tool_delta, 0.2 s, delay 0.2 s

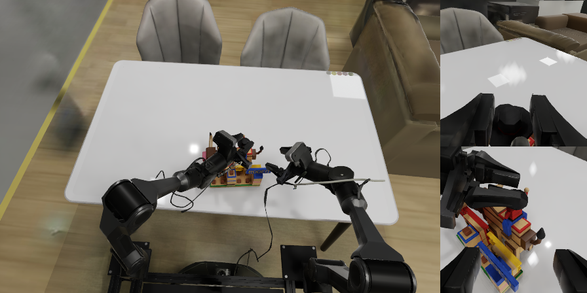R 184 757 399, -64 52 57, 67 3 74, 61. L 86 774 478, 68 21 71, 72 0 -69, 28. Camera 960, 0 86 51, 100 0 0

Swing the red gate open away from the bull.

R500500500500500500499 L520492465502495497499
